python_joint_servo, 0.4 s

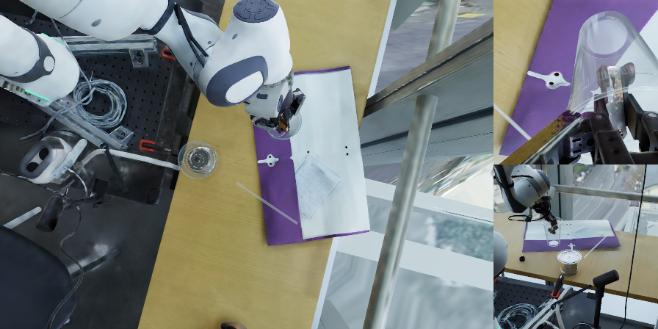R joints 6 26 -4 -122 -53 158 95, 623 10 99, 30 -30 -91, 70 71 0, 22. Camera 569 -139 867, -1 4 -100, 97 25 0
arm.servo_j([0.104, 0.452, -0.062, -2.129, -0.920, 2.753, 1.662])
arm.gripper.move(0.022)

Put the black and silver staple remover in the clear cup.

arm.servo_j([0.102, 0.465, -0.056, -2.114, -0.908, 2.743, 1.650])
arm.gripper.move(0.034)
